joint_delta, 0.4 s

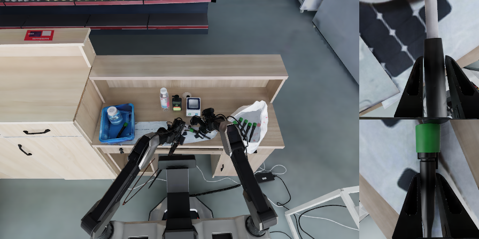R joints 15 164 -130 26 17 -41, 531 -130 18, 25 42 -87, 86 -51 0, 15. L joints -36 162 -127 20 7 -3, 484 -8 42, 42 -24 -87, -50 -87 -1, 23. Camera -114 -12 1153, 55 0 -83, -3 -100 -2

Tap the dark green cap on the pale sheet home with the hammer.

R501505486507497501485 L517497511497487516477
